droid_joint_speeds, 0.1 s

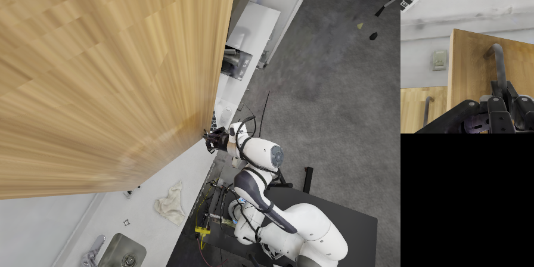R joints -11 -49 -24 -131 -2 129 -21, 366 -278 581, 71 -15 -69, 21 98 1, 9. Camera 317 -65 1337, 10 -28 -96, -94 -35 0

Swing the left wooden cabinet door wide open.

[-0.03, -0.09, 0.03, -0.05, -0.01, -0.04, 0.02, 1.00]
